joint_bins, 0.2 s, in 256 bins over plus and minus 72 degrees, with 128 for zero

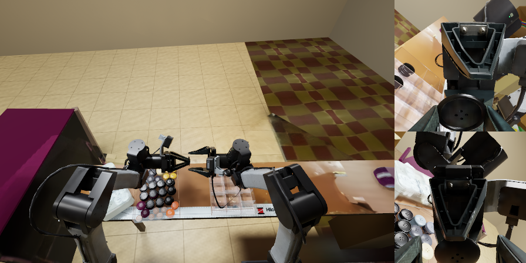R joints 18 108 49 59 -72 -45, 336 0 191, 0 100 -1, 71 0 70, 59. L joints -14 110 49 59 77 -44, 343 21 182, -1 -100 -1, -69 1 72, 35. Camera -53 -2 815, 65 -3 -76, -3 -100 1

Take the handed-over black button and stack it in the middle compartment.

128 128 128 128 128 128 156 128 128 128 128 128 128 81
